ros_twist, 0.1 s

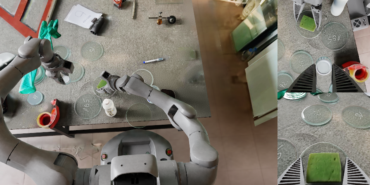R 550 183 37, 35 48 -81, 81 -58 1, 107. L 511 361 235, -1 0 -100, -97 25 1, 42. Camera 27 -13 1366, 32 -1 -95, -5 -100 0

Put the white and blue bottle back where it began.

right_twist: {linear: {x: -0.094, y: -0.160, z: 0.159}, angular: {x: 0.22, y: -0.24, z: -0.19}}
right_gripper: {position: 0.109}
left_twist: {linear: {x: -0.022, y: -0.239, z: 0.001}, angular: {x: 0.02, y: -0.06, z: -0.08}}
left_gripper: {position: 0.028}
